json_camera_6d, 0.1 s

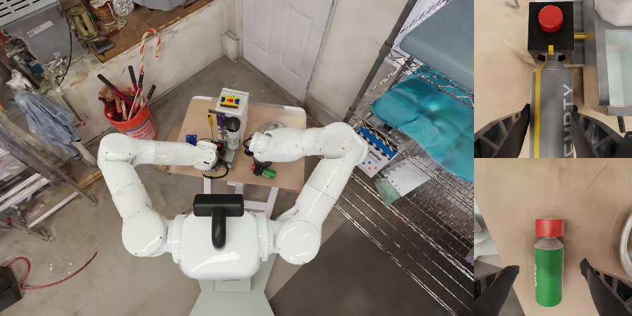R 115 39 1251, 5 33 94, 41 -86 29, 64. L -110 27 1286, 6 15 99, 97 24 -9, 40. Camera 1199, 0 -45 -89
{"right": {"position": [0.115, 0.039, 1.251], "rotation": [-0.909, -0.375, 0.180, 0.413, -0.865, 0.286], "gripper": 0.064}, "left": {"position": [-0.110, 0.027, 1.286], "rotation": [0.251, -0.959, 0.128, 0.966, 0.241, -0.093], "gripper": 0.040}}

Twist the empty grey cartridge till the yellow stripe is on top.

{"right": {"position": [0.115, 0.039, 1.251], "rotation": [-0.910, -0.373, 0.181, 0.411, -0.865, 0.286], "gripper": 0.062}, "left": {"position": [-0.110, 0.027, 1.286], "rotation": [0.251, -0.959, 0.128, 0.966, 0.241, -0.093], "gripper": 0.000}}
